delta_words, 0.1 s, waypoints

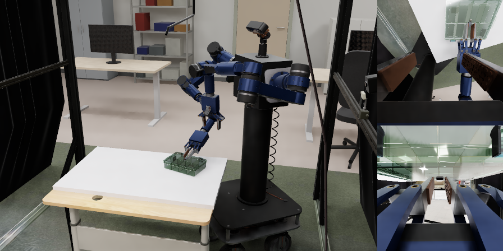R -8 816 1759, -48 40 -78, 85 0 -52, 20. L 119 644 1729, 8 99 12, -84 0 54, 75. Camera 882, 0 34 94, 100 0 0

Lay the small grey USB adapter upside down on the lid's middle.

R up 2 tipaway 0 open 2 L right 0 tipaway 0
